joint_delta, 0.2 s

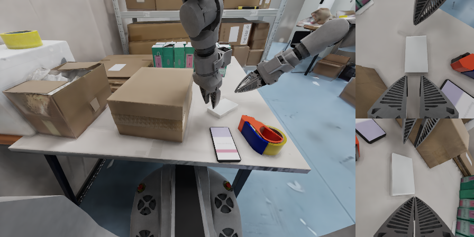R joints 24 -47 -147 -42 50 64 50, 377 -261 830, 27 62 -73, 69 41 60, 0. L joints -54 -5 138 -85 -146 40 0, 274 -113 832, 28 -23 -93, -80 -59 -10, 33. Base. Camera -233 27 1162, 78 0 -63, -1 -100 -2

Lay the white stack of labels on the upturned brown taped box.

R498501500505500501500500 L502499499501499500502501 B500500500
